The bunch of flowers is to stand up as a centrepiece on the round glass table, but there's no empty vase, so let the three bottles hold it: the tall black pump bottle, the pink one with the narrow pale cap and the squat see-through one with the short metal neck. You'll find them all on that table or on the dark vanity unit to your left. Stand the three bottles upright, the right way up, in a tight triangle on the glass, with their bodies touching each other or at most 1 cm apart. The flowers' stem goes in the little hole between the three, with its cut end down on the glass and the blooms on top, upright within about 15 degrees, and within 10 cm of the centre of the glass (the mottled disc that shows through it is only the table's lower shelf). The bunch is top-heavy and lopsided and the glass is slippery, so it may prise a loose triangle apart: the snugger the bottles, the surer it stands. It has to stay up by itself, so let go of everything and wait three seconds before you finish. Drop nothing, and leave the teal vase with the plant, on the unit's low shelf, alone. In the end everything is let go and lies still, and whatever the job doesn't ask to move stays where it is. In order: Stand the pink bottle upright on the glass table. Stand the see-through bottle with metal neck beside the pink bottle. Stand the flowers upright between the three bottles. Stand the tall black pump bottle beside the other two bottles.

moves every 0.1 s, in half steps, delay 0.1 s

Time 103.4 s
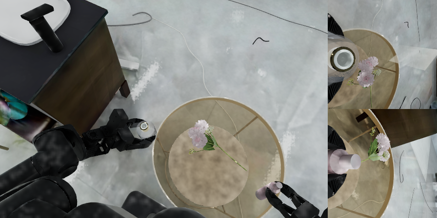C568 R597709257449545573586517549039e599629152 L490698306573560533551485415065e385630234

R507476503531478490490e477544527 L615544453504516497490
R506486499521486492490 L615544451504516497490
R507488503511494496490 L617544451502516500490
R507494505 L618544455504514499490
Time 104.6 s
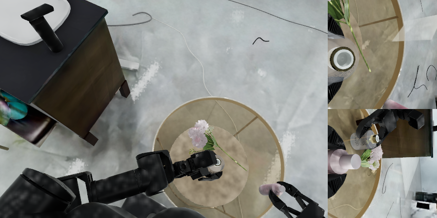C568 R597705257440535572577501563039e596636157 L559730279577562516524496403065e434661245

L585532477505508505490e586500534
L566522483505508503490e566494536
L534510495505506503490
L516498497
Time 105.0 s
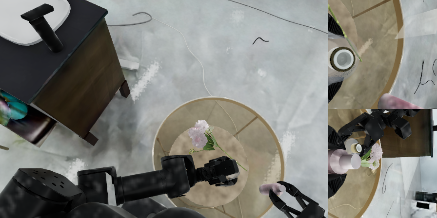C568 R598705257440535572577501563039e596636158 L574736274575565514518500402065e450662250

L503498504
L502496502
L504496501
L504496501
L504496501
L504494501
L504494501
L504494501
L504494501
L504496501
L502496502
L502496502
L502496502
L502496502
L502496502
L502496502
hold
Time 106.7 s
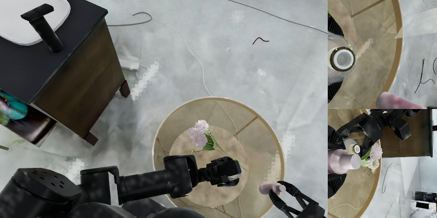C568 R598705257440535572577500563039e596636158 L575736274575565514518500402065e452662250

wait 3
L500506500
L500514500
L498522498
L500524498e506496519
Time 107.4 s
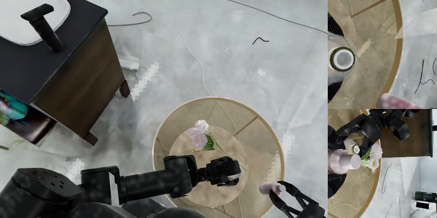C568 R598705257440535572577500563039e596636158 L575738274575565514518500402065e453661250

L500520498e507496523
L498516502
L498510500500500500521
L498504498500500500521
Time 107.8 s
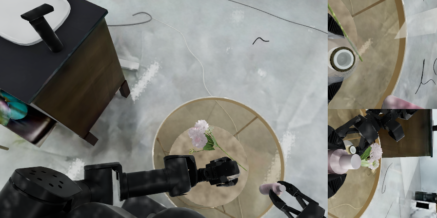C568 R598705257440535572577500563039e596636158 L575741274575564514518500402066e454661253

L499500496500500500519
L497504496500500502509
L495508497
L495506497
